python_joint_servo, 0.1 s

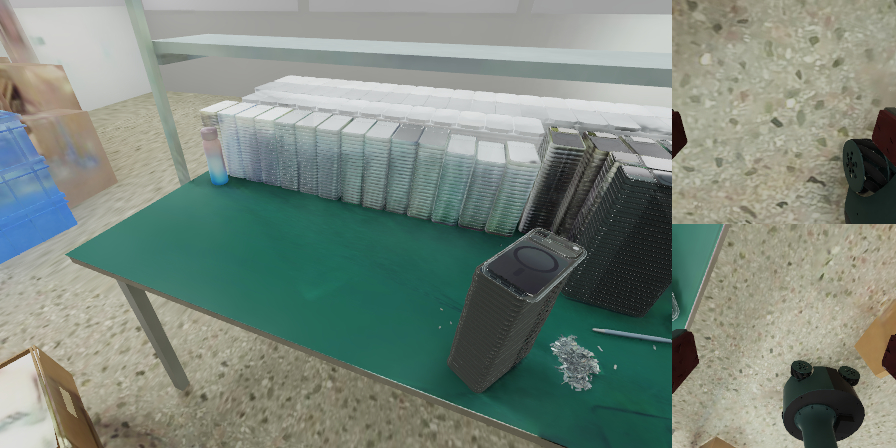R joints 66 61 4 102 70 70 -44, 356 -779 121, 0 0 -100, -99 -13 0, 86. L joints -83 -89 105 -103 19 44 -21, 363 412 -340, 23 1 -97, -2 -100 -1, 86. Base. Head 0 35. Camera 423 1 555, 82 0 -57, 0 -100 0
right.servo_j([1.153, 1.066, 0.066, 1.781, 1.223, 1.220, -0.770])
right.gripper.move(0.086)
left.servo_j([-1.442, -1.551, 1.836, -1.796, 0.335, 0.774, -0.371])
left.gripper.move(0.086)
base.move(0.000, 0.000, 0.000)
head.move(0.000, 0.611)

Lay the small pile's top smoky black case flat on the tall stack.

base.move(0.010, 0.000, 0.015)
